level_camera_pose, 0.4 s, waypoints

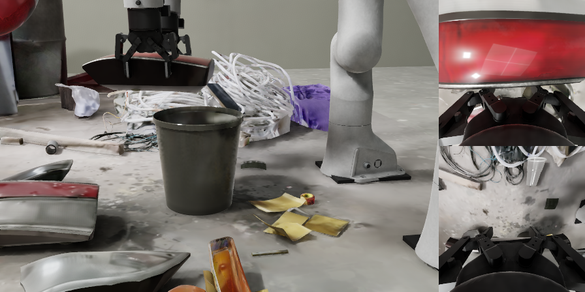R -152 177 1420, -1 97 -23, 100 -1 -5, 85. L -169 161 1216, 2 100 6, 99 -1 -11, 85. Camera 447, 0 27 96, 100 0 0
R462544605499597477600499495085 L458540554502600506599499489085

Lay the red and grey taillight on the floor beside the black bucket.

R458554607500597474600499495085 L455550565502600509599499490085
